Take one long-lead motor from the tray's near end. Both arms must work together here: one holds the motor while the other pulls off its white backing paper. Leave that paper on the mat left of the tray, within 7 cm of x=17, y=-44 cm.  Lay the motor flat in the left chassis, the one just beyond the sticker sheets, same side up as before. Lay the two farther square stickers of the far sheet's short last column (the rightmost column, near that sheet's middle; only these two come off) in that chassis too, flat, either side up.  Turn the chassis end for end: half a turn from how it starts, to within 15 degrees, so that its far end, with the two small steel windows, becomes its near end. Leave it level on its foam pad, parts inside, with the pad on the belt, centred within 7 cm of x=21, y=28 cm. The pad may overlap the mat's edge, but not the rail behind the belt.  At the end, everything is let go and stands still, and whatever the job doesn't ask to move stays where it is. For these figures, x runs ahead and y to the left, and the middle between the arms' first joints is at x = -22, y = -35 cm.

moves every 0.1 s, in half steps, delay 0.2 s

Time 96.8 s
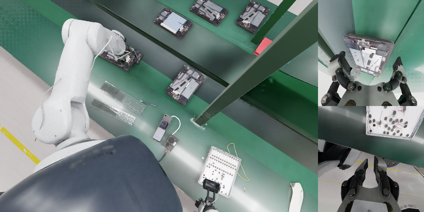C574 R552730203505599516595500467017e550595161 L448748405509597521453523415121e440621348

L506530499
L504524501
L505522503
L509520508
L513514516
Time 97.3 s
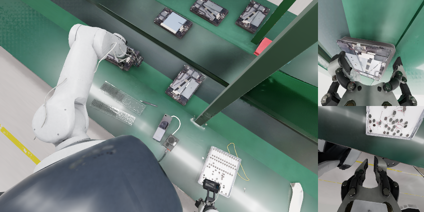C574 R552730203505599516595500467017e550595161 L448755406508597521451522416121e442627348

L517506521498500499500
L514502519
L516500523504492498500
L516502523503484499500
L517500521504488498500
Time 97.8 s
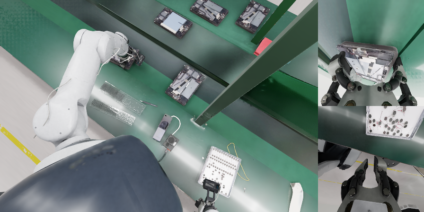C574 R552730203505599516595500467017e550595161 L450757409507598520453521415121e443633348

L519500522504488498500
L518502524501484498500
L519500522502488497500
L517500521504488498500
L514502522501486498500
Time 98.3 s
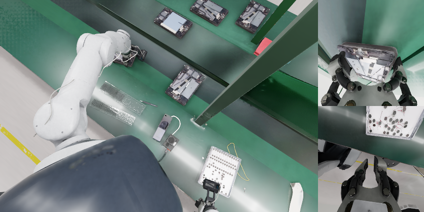C574 R552730203505599516595500467017e550595161 L452757415505597523465523409121e444638347

L517502521501490498500
L510498507
L504492493
L502454487
L497420486
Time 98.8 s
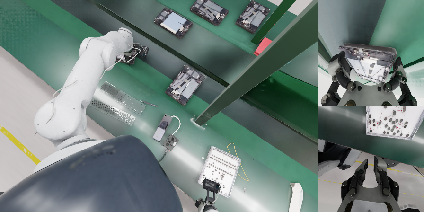C574 R552730203505599516595500467017e550595161 L454757418503597524472524407121e444640346

L504442493
L507480497e486480503
Le489500502
hold
L504500501
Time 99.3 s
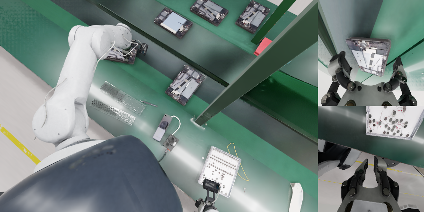C574 R552730203505599516595500467017e550595161 L454747416503597524472524407121e441627348

hold
hold
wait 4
L492500502498492496500
L485498504498482492500
L474496509499476487500
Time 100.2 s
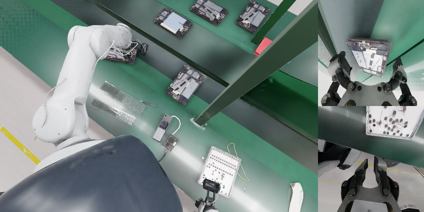C574 R552730203505599516595500467017e550595161 L454747416504597524474524407121e440628348

L472496510498472484500
L478496507498478489500
L480496508500478490500
L479496510499474487500
L477498509498480489500
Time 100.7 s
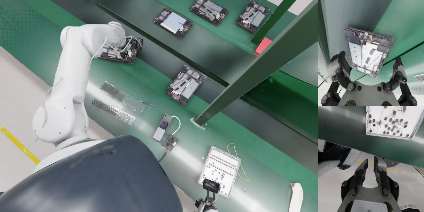C574 R552730203505599516595500467017e550595161 L449746418509597523496524403121e434628349

L477498509499478487500
L474496509498472484500
L477498506498478489500
L478498507500480490500
L476498508499474487500
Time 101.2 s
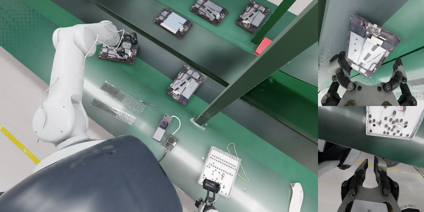C574 R552730203505599516595500467017e550595161 L443746420515596525519522404121e427628350

L474498506498478489500
L476498508498478489500
L474498509497474486500
L476500508500480490500
L476500508500478490500
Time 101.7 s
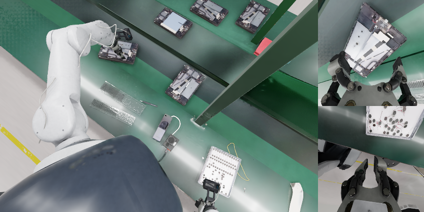C574 R552730203505599516595500467017e550595161 L438745421520594527541517410121e422629349

L476498508497472486500
L476500508497480491500
L476500508500480490500
L474500509499474487500e472508495
L475502505498478489500
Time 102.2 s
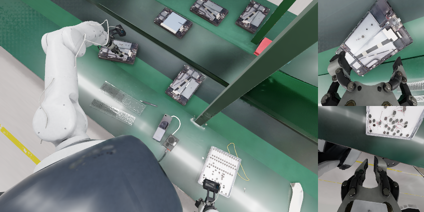C574 R552730203505599516595500467017e550595161 L433745423524592530559510420121e417631349

L476500508498478489500
L472500510497472486500
L473500508500478490500
L474502506500480490500
L476502508497474486500
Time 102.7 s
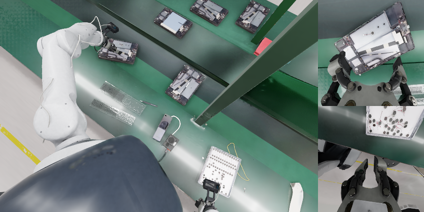C574 R552730203505599516595500467017e550595161 L427745425528590534576501435121e412633348

L474502506498480492500
L474502506498480492500
L473500508497474486500
L474502506500478490500
L473504508498478492500
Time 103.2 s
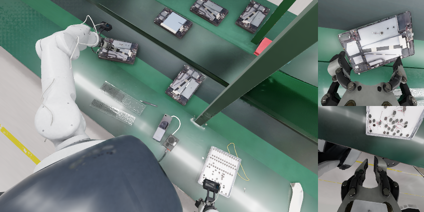C574 R552730203505599516595500467017e550595161 L423745427530588538587491452121e410635347

L474504509497474486500
L474504506498480492500
L476506503498480492500
L476502508497474486500
L472504505498480492500
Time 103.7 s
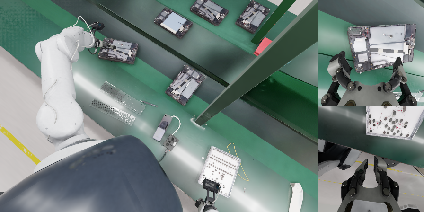C574 R552730203505599516595500467017e550595161 L417746429530585543594481471121e408638346

L483514503499492497500
L497524501
L499532497
L499532497
L497526498
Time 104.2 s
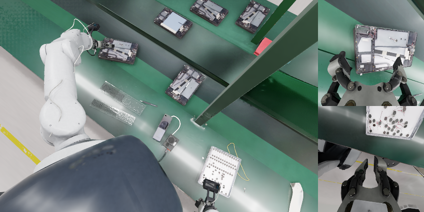C574 R552730203505599516595500467017e550595161 L414749431531584546595475482121e409643345

L502522497
L507520497
L518514495
L525506495
L522500496
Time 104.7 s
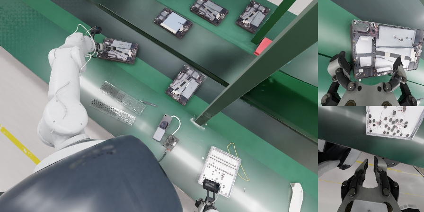C574 R552730203505599516595500467017e550595161 L415754430530584546595476482121e411650344

L523500491501498498500
L521502487500494500500
L528502483498492499500
L534500482499492497500
L534500482498492496500
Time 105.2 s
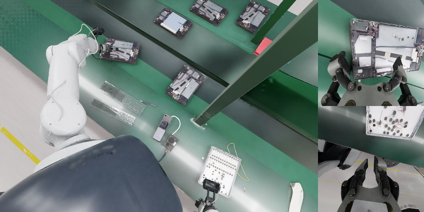C574 R552730203505599516595500467017e550595161 L418755429527584547596477485121e412645346

L533500484497494498500
L533500484497494498500
L530500484497494498500
L530500484497494498500
L533502484497494498500
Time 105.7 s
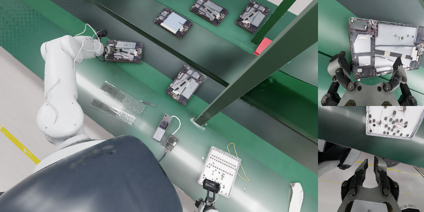C574 R552730203505599516595500467017e550595161 L424755426524584548597477492121e411639347

L533502484494494498500
L535500485494494498500
L535500488497494498500e491496499
L534500489498494496500e491498499
L535500488496494495500
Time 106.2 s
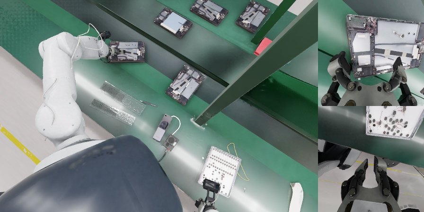C574 R552730203505599516595500467017e550595161 L430755422520586547598478499121e411636347

L533500486495494497500
L535500488498494496500
L536500490499494497500
L538500487499494497500
L541500486498494496500
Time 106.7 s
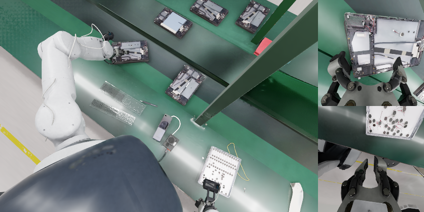C574 R552730203505599516595500467017e550595161 L436755420518587546597477506121e411635347

L539500488498494496500
L537500491499494497500
L538500490499496497500
L523496491
L507492493
